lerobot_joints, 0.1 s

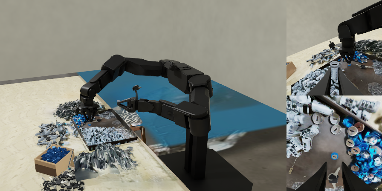R joints -99 4 113 -52 -115 -12 77, 698 -14 38, -1 1 -100, 53 -85 -1, 26. L joints 77 -59 -88 131 67 39 -6, 563 140 171, 84 -54 -1, -53 -82 -19, 12. Torso joints 200. Base. Camera 1010 1682 802, -33 -88 -34, -94 35 0
{"right_j1.pos": -98.6, "right_j2.pos": 3.8, "right_j3.pos": 113.5, "right_j4.pos": -52.2, "right_j5.pos": -114.7, "right_j6.pos": -11.9, "right_j7.pos": 77.2, "right_grip.pos": 26, "left_j1.pos": 76.7, "left_j2.pos": -59.1, "left_j3.pos": -88.1, "left_j4.pos": 131.1, "left_j5.pos": 66.6, "left_j6.pos": 39.1, "left_j7.pos": -5.9, "left_grip.pos": 12, "t1.pos": 200.0, "forward.pos": 0.0, "left.pos": 0.0, "turn_left.pos": 0.0}

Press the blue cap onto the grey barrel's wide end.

{"right_j1.pos": -98.6, "right_j2.pos": 3.8, "right_j3.pos": 113.7, "right_j4.pos": -52.2, "right_j5.pos": -114.7, "right_j6.pos": -11.9, "right_j7.pos": 77.2, "right_grip.pos": 27, "left_j1.pos": 76.7, "left_j2.pos": -59.1, "left_j3.pos": -88.1, "left_j4.pos": 131.1, "left_j5.pos": 66.6, "left_j6.pos": 39.1, "left_j7.pos": -5.9, "left_grip.pos": 0, "t1.pos": 200.0, "forward.pos": 0.0, "left.pos": 0.0, "turn_left.pos": 0.0}
